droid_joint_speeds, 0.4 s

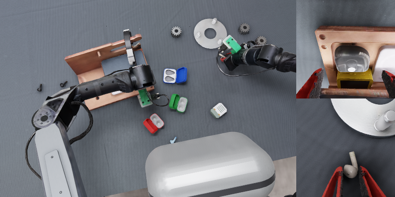R joints 15 126 -82 -33 -42 26, 516 -307 13, 44 26 -86, 51 -86 0, 17. L joints -24 166 -81 34 89 88, 472 56 70, 26 3 -96, -11 99 0, 68. Camera 165 84 1024, 24 -5 -97, -21 -98 0

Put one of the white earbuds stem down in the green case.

[0.20, -0.12, 0.42, -0.02, -0.28, 0.25, 1.00, 0.00, 0.00, 0.00, 0.00, 0.00, 0.00, 0.31]
